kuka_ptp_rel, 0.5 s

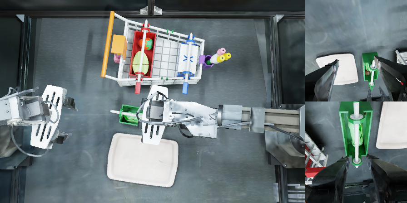R joints -7 17 2 -2 54 -174, 60 22 119, 5 27 -96, -98 18 0, 27. L joints 14 -25 42 -4 63 -153, 41 221 151, -3 -18 -98, 98 -22 1, 61. Camera 0 1 862, 14 -1 -99, 0 -100 1

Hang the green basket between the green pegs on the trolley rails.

R: PTP_REL {A1 -0.04, A2 0.63, A3 0.47, A4 -0.03, A5 -1.08, A6 0.00}
R: GRIP(28.1)
L: GRIP(61.6)
